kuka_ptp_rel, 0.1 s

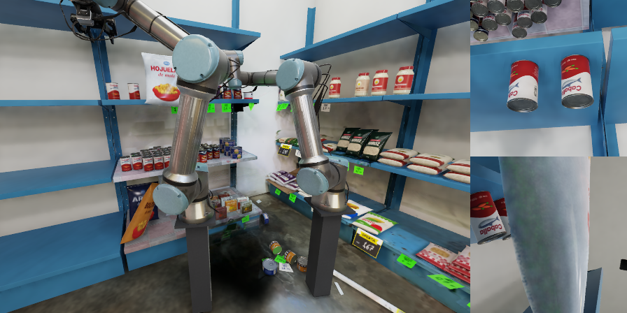R joints 123 -72 67 -167 -28 15, 358 364 1010, -9 99 -7, -92 -5 38, 15. L joints 160 -105 70 -94 -137 43, 199 656 1051, 84 14 -53, -17 99 0, 66. Camera -771 231 794, 96 -12 -26, -13 -99 -1

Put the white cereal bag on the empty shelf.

R: PTP_REL {A1 -0.39, A2 1.05, A3 -3.87, A4 2.96, A5 -0.57, A6 -0.43}
R: GRIP(0.0)
L: GRIP(66.4)
